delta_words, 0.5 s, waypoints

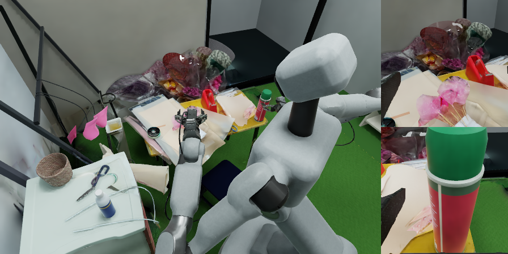R 486 949 1115, -26 34 91, 96 0 28, 100. L 1 771 848, -2 21 98, 100 0 2, 99. Camera 1135, 0 73 69, 100 0 0

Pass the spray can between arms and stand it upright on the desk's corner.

R right 9 up 27 near 41 tipaway 0 open 1 L right 0 tipaway 0 open 1
